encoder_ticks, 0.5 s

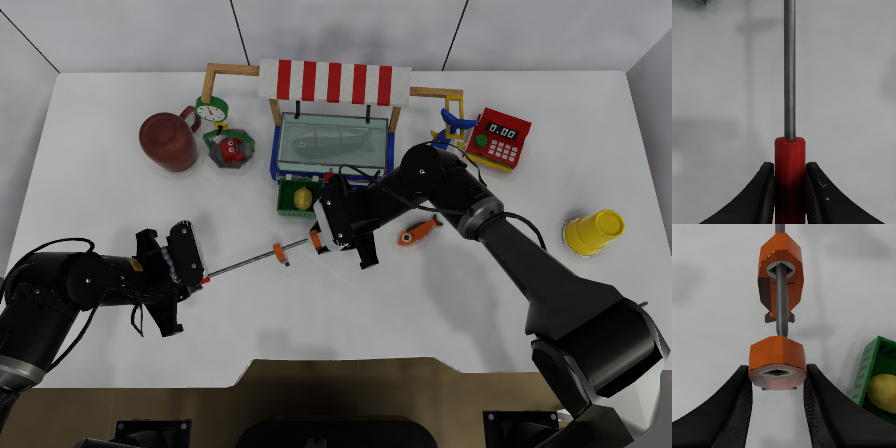R joints 28 114 -89 44 65 -99, 314 19 111, -18 64 -75, 94 33 6, 28. L joints -10 74 -53 -14 61 67, 248 214 123, 16 -27 -95, -94 -33 -7, 16. Camera 127 2 757, 31 -1 -95, -2 -100 0
2365,3349,1030,2543,2788,917,28,1936,2884,1442,1885,2738,2813,16

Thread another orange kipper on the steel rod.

2382,3356,1029,2546,2767,924,22,1936,2884,1441,1885,2738,2812,0
